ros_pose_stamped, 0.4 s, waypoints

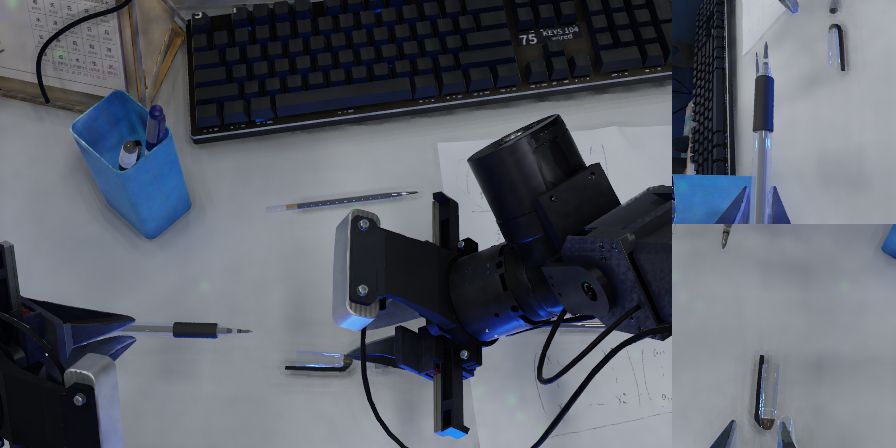R 302 20 52, 3 77 -64, 100 -3 1, 20. L 286 187 98, 56 -68 -47, -62 3 -79, 10. Camera -5 0 715, 52 5 -85, 1 -100 -6
right_pose: {position: {x: 0.3015, y: 0.0195, z: 0.0520}, orientation: {x: -0.649, y: -0.633, z: -0.306, w: 0.292}}
right_gripper: {position: 0.0199}
left_pose: {position: {x: 0.2865, y: 0.1874, z: 0.0983}, orientation: {x: -0.471, y: 0.716, z: -0.512, w: 0.057}}
left_gripper: {position: 0.0098}

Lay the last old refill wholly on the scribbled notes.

right_pose: {position: {x: 0.2929, y: 0.0505, z: 0.0793}, orientation: {x: -0.653, y: -0.631, z: -0.302, w: 0.290}}
right_gripper: {position: 0.0202}
left_pose: {position: {x: 0.2866, y: 0.1875, z: 0.0985}, orientation: {x: -0.472, y: 0.715, z: -0.512, w: 0.057}}
left_gripper: {position: 0.0000}
